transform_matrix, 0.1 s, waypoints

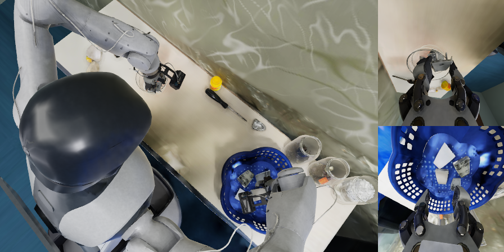R 359 -377 108, -8 5 -100, 50 87 0, 57. L 353 214 97, 2 -5 -100, -90 -43 0, 38. Camera 125 -229 1137, 19 21 -96, 73 -68 0
right matrix: -0.861 0.501 -0.083 0.359 0.499 0.865 0.050 -0.377 0.097 0.002 -0.995 0.108; gripper: 0.057
left matrix: 0.430 -0.903 0.021 0.353 -0.901 -0.431 -0.052 0.214 0.056 0.003 -0.998 0.097; gripper: 0.038

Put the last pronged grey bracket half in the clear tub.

right matrix: -0.866 0.492 -0.087 0.359 0.490 0.870 0.043 -0.377 0.097 -0.005 -0.995 0.108
left matrix: 0.437 -0.899 0.027 0.362 -0.897 -0.438 -0.053 0.229 0.060 -0.001 -0.998 0.098; gripper: 0.000
